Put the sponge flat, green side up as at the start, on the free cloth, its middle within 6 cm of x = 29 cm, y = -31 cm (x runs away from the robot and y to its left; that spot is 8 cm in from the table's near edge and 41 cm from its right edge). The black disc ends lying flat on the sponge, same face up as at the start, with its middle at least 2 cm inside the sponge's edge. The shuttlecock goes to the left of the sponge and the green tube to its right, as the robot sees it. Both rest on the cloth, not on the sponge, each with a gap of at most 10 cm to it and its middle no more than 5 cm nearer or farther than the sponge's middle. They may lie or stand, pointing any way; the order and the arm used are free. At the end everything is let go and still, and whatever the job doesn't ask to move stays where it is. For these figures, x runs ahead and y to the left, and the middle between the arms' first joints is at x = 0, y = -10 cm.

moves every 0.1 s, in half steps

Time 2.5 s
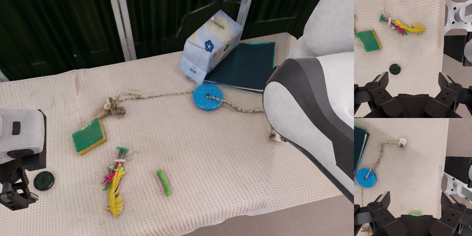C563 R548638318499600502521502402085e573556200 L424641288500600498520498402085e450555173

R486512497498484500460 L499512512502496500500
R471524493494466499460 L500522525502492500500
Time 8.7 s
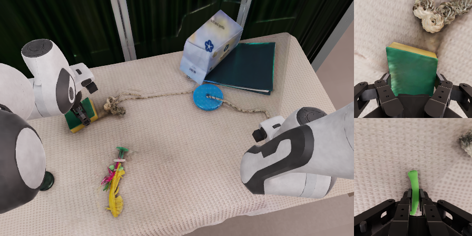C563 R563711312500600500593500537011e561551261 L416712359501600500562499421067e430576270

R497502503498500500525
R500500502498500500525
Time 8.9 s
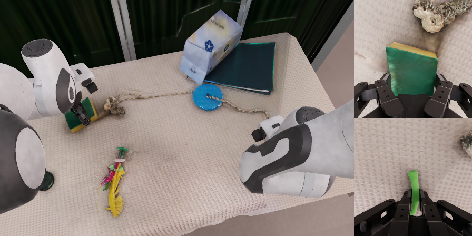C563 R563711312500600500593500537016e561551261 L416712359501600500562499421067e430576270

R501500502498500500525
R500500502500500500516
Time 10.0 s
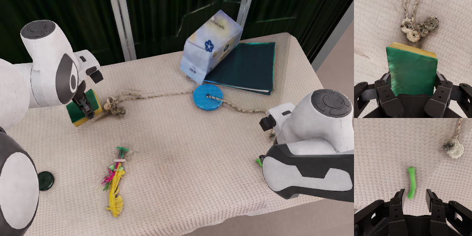C563 R566693314500600500593500537036e574548235 L427695355500600499562500421067e436565259

R590424519 L632490439
R608450523 L629496442
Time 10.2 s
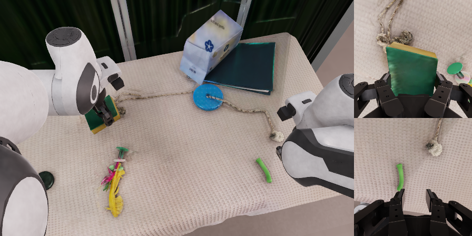C563 R575685316500600500593500537036e577548226 L442694349500600499561499421067e441561255

R618484524 L622498444
R613494527 L624498443
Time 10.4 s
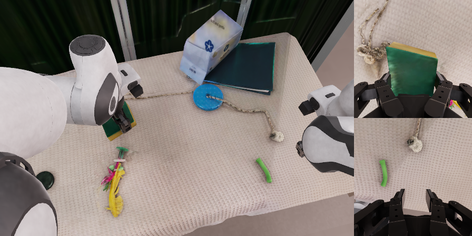C563 R587684318500600500593500537036e578548227 L455694343500600499562499421066e444559252

R593500522 L628500444
R580502519 L626500443
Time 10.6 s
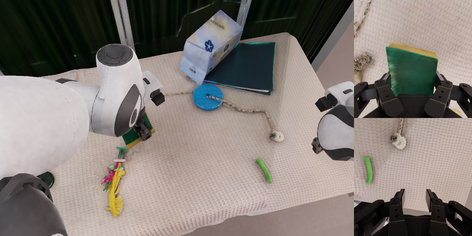C563 R597684320500600500593500537036e578548231 L468694337500600499561500421066e448558249

R548500513 L624500445
R533500510 L624500445
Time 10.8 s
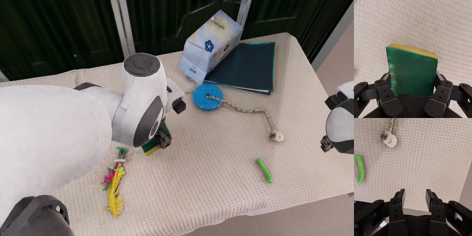C563 R602684322500600500593500537036e578548233 L482694331500600499561500421066e452557247

R511500505 L626498443
R506502501 L628498444
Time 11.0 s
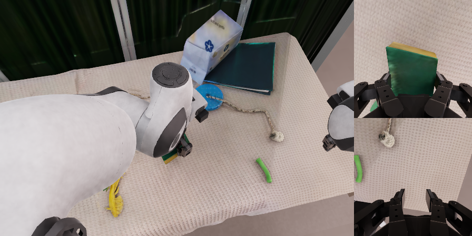C563 R603684322500600500593500537036e578548234 L495694325500600499561500421066e455557245

L626500445
L625500447
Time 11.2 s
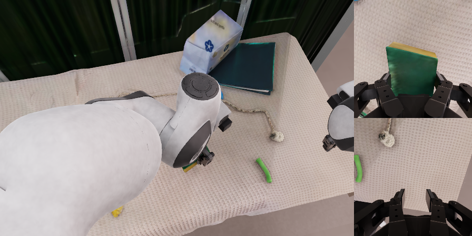C563 R603684322500600500593500537036e578548234 L509694319500600500561500421066e459557244

L625510449
L625516447
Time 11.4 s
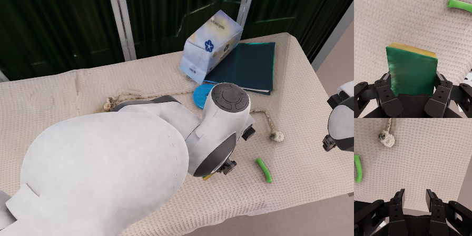C563 R603684322500600500593500537036e578548234 L522695313500600500561500421066e463558245

L609542456
L593562464
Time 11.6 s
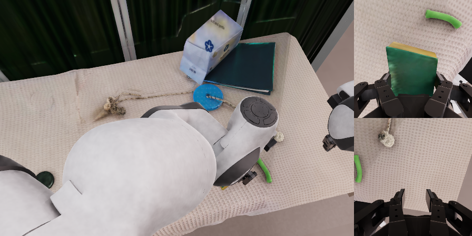C563 R603684322500600500593500537036e578548234 L533699308500600499561500421066e468561247

L546572486
L514566501
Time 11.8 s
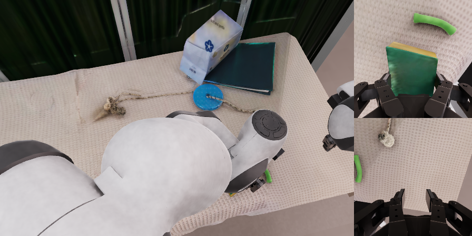C563 R603684322500600500593500537036e578548234 L538707306500600499562499421066e472566252

L494542509
L499528506
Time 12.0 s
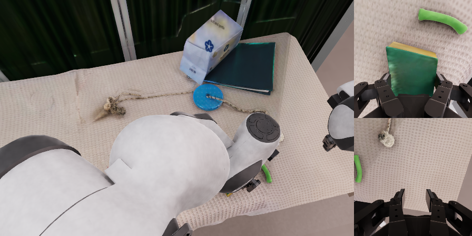C563 R603684322500600500593500537036e578548234 L537711307500600499562500421066e474568254

L504514499
L502508500
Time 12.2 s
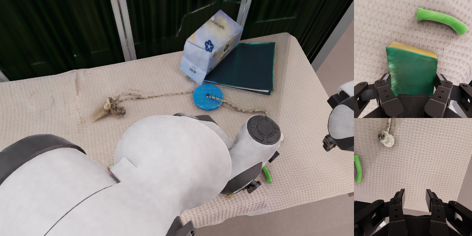C563 R603684322500600500593500537036e578548234 L537712307500600499562500421066e474568254

L499504504500500500519
L500502502500500500519
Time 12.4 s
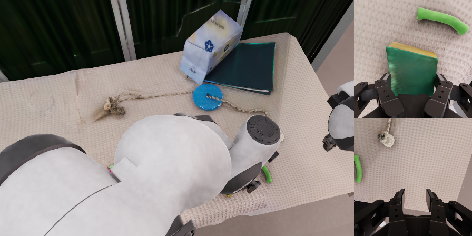C563 R603684322500600500593500537036e578548234 L537712307500600499562500421069e474568254

L500502502500500500519
L500500502500500500513
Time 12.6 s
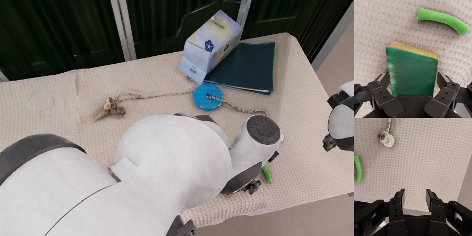C563 R603684322500600500593500537036e578548234 L537712307500600499562500421083e474569254

hold
hold
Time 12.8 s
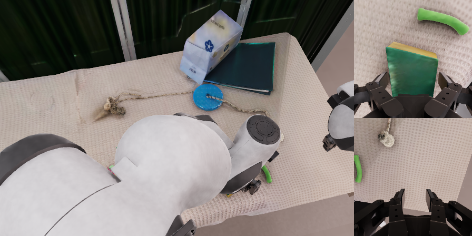C563 R603684322500600500593500537036e578548234 L537712307500600499562500421085e474569254

hold
L500482500
L500464500
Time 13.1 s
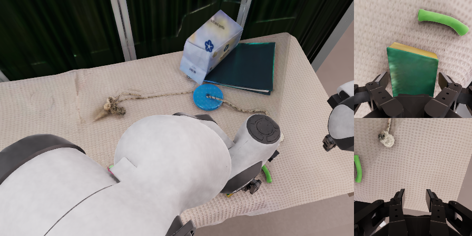C563 R603684322500600500593500537036e578548234 L537711308500600500562500421085e474568253

R482500500500502500512 L486422499
R463500501500506500512 L470398495
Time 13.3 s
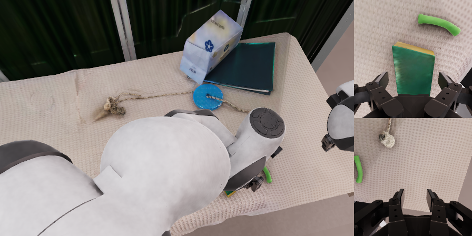C563 R601684322500600499593500536043e578548234 L536702308500600500562500421085e471563249

R419502502500508500509 L419410493500500500495
R395504500502508500500 L383438491500500500495
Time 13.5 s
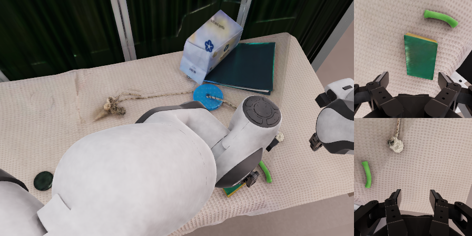C563 R592684322500600499594500534048e577548233 L527693307499600500562501421082e464557242

R371504498502510500500 L356478491
R367504499502512500500 L359488496
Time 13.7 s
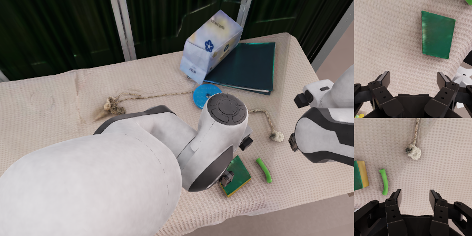C563 R579685322500600500595500530048e576548233 L512691307499600500562500422080e458553236

R364504501500512498500 L364496495
R364506503500512498500 L362500494
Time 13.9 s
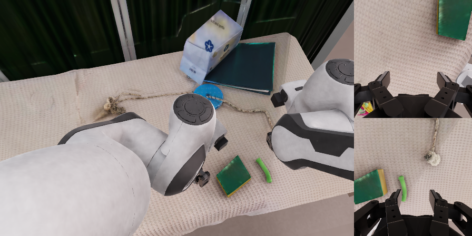C563 R564685322500600500597500526048e574547234 L497691307499600500562500422080e454551232

R366508501500514500500 L359500496
R366506503500514500500 L361500496
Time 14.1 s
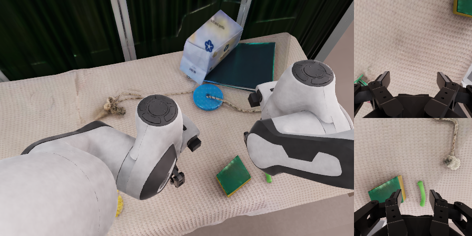C563 R550686322500600500598500521048e571547237 L483691307499600500562500422080e451549228

R368504504500514500500 L361498496
R366506503500516500500 L362498494
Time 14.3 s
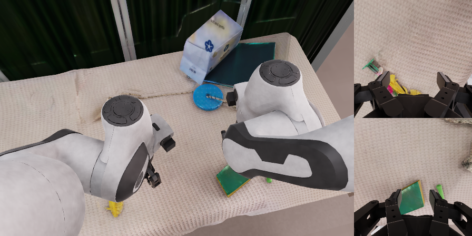C563 R536687323500600500599500516048e567547241 L468691306499600500562500422080e447549225

R366508503500516500500 L361498496
R366506503500514498500 L361498496
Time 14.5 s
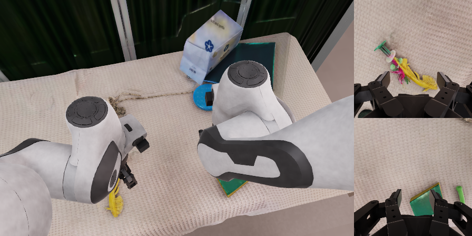C563 R522688323500600500599500511048e562548245 L453691306500600500562500422080e444548223

R365504505500514500500 L361500498
R368504504500516500500 L359500496
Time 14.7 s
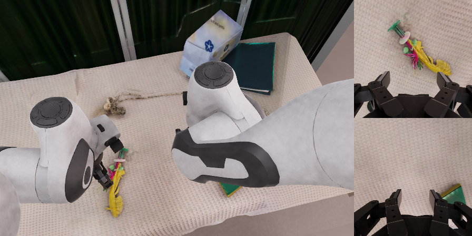C563 R508688323500600500600500505048e556549250 L438691306500600500562500422080e442548222

R368506504500516500500 L361500496
R366506503500514498500 L363500499
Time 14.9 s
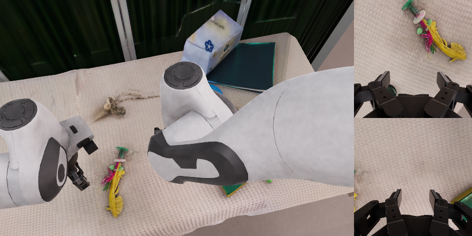C563 R494689323500600500600500500048e550550254 L424690305500600500562500422080e439548222

R366506503500512500500 L362508500
R369506506500512498500 L362514500
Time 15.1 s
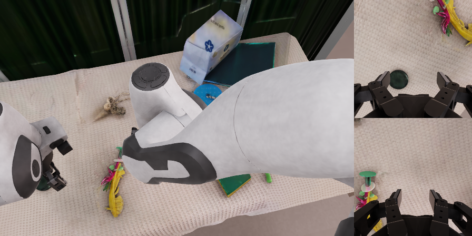C563 R480689323500600500600500496048e543553258 L409691305500600500562500422080e436549225

R372510505500512498500 L391534501
R370514504500512498500 L417548503
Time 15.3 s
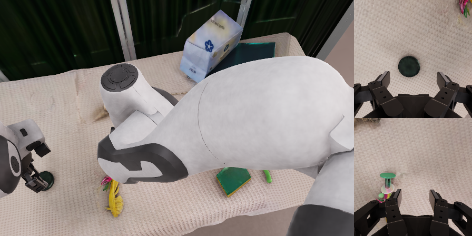C563 R466691323500600500600500491048e537557262 L398695304500600500562500422080e434550231

R392528505500512500500 L467554502
R418538507500510498500 L491544504
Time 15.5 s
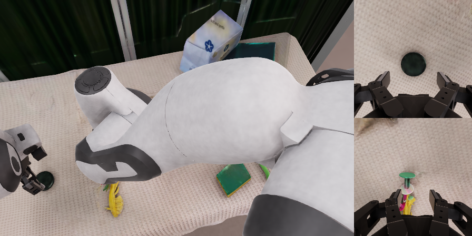C563 R455694323500600500599500487048e530561266 L395700304500600499562500421080e432553237

R462540505500508498500 L505518503
R487534503500508500500 L503504503
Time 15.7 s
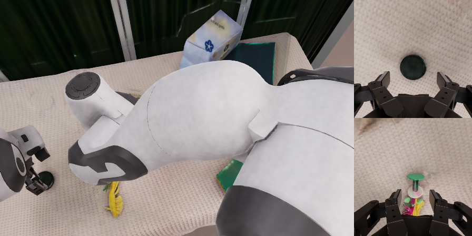C563 R452698323501600499599499484048e526564268 L395702305500600500562500421080e432553239

R505516503
R503504503
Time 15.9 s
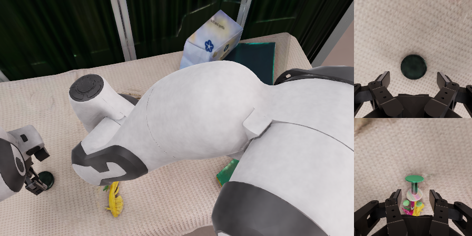C563 R452700324500600499599499483048e526565269 L395702305500600500562500421080e432553239

hold
R498496500
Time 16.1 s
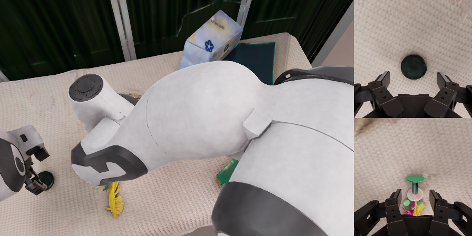C563 R452700324500600499599500483048e526565269 L395702305500600500562500421080e432553239

hold
hold
R502506500502498500500 L500512500
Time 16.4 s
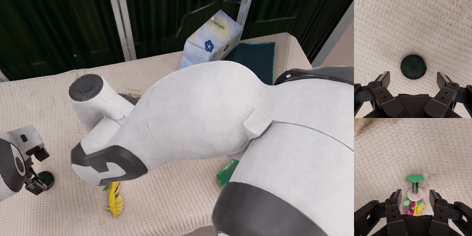C563 R452700324500600500599500483048e526565269 L395702305500600500562500421080e432553239

R503518503 L498522500
R503532505 L498538500
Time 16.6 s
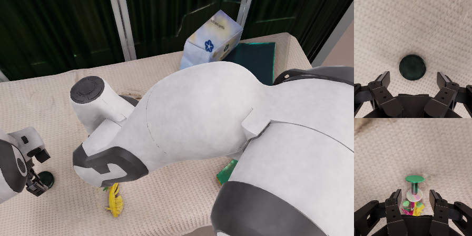C563 R452702324500600500599500484048e525565270 L395704304500600500562500421080e432554241

R501538506 L497546503
R499530506 L499538504
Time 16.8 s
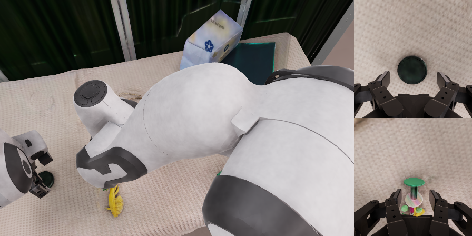C563 R452706324500600500599500484048e524567271 L395709304500600500562500421080e431556245

R497522503 L499528506
R500514502 L499516504
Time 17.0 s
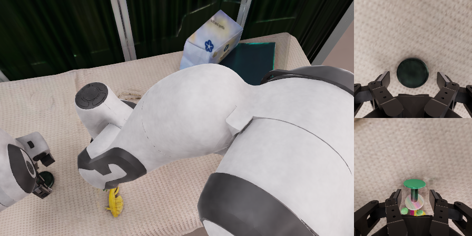C563 R452707324500600500599500484048e523568272 L395711304500600500562500421080e430557247

R500512502 L499514504
R500506502502498499460 L500510502500500500460
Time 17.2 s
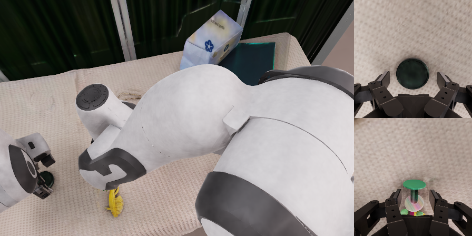C563 R452708324500600500599500484046e523569272 L395712304500600500562500421079e430558248

R499504504502498499460 L499506504500500498460
R499502504500500500460 L497502503500500498460
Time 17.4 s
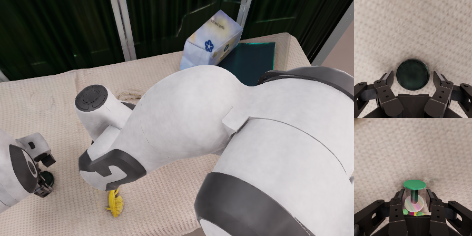C563 R452709324500600500599500485031e522569272 L395712305500600500562500421063e430558248

R500502502500500500464 L498502501500500500460
R500500502500500500474 L500502502500500500460
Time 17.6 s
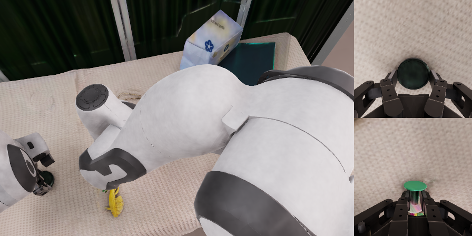C563 R452709324500600500599500484015e522569272 L395712305501600500562500421054e429558248

R498500500500500500483 L502504500500500502460
R498500500500500500487 L500504500500500500460
